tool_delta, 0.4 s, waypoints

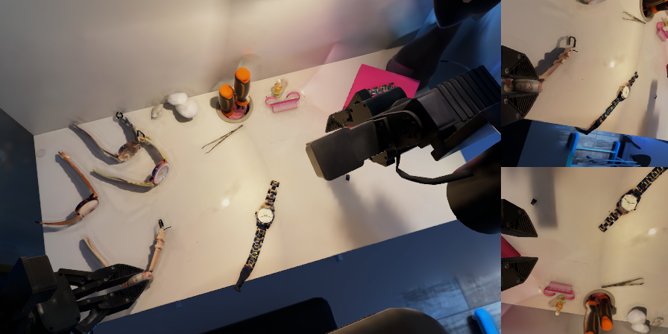R 142 580 260, -21 93 31, -39 -37 84, 25. L -185 667 42, 65 69 31, 52 -10 -85, 16. Camera 698, 0 94 34, 100 0 0

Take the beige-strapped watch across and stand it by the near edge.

R549479493523514486505 L500500500500500500484
